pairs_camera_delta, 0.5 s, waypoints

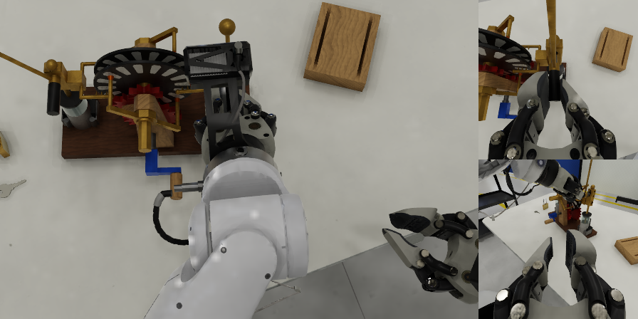R 170 73 741, -89 -45 11, 46 -84 28, 16. L -9 -71 808, -8 -60 80, 100 -9 3, 14. Camera 925, 0 -31 -95

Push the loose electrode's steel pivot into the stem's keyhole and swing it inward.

R: position x=+0 y=+0 z=+0 grip=+1 | L: position x=+1 y=-5 z=+1 rotation rx=+0.1 ry=+0.1 rz=+0.1 grip=-14
